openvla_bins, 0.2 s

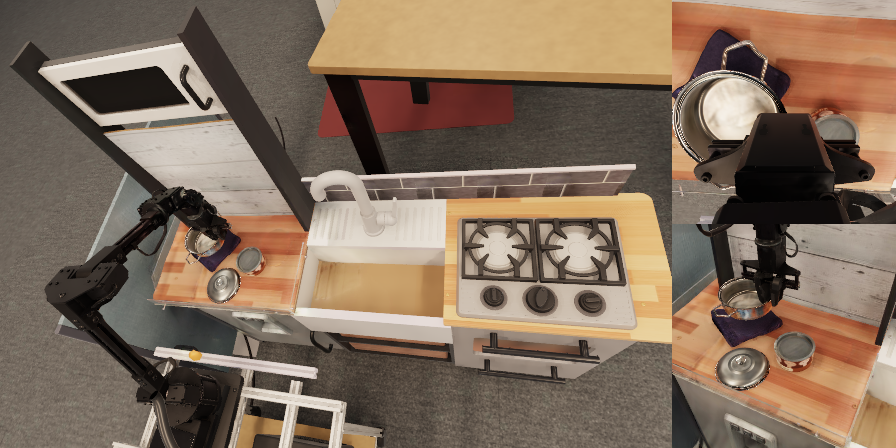R -272 23 902, 28 49 82, 96 -7 -28, 10. Camera 875, -28 -47 -84

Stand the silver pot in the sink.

135 130 124 130 129 130 0
